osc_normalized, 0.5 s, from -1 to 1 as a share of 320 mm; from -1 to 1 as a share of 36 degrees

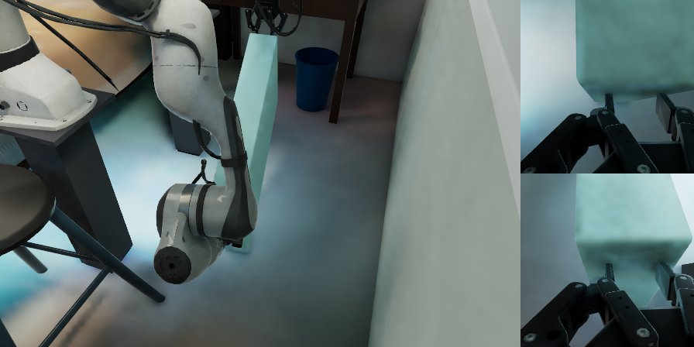R -354 -314 517, -5 44 -90, 99 11 0, 44. L -444 267 249, 8 -76 -64, -99 -11 0, 44. Camera -727 825 1011, 23 -70 -67, -95 -32 1

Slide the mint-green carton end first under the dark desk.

[0.018, -0.062, -0.062, -0.019, -0.006, 0.012, -0.01, 0.001, -0.033, 0.013, 0.060, 0.008, 0.010, -0.01]
